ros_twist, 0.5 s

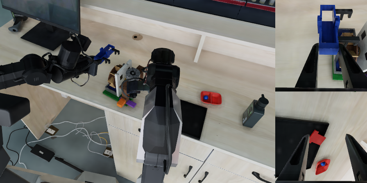R 353 -310 99, 48 7 -87, 86 17 49, 52. L 405 -68 171, 88 -29 -38, -32 -95 -1, 29. Camera -140 -330 704, 62 11 -78, 20 -98 2

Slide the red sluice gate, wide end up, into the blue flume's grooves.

right_twist: {linear: {x: 0.010, y: -0.041, z: -0.024}, angular: {x: -0.43, y: 0.14, z: 0.52}}
right_gripper: {position: 0.052}
left_twist: {linear: {x: -0.044, y: -0.061, z: 0.002}, angular: {x: -0.01, y: -0.02, z: -0.04}}
left_gripper: {position: 0.017}
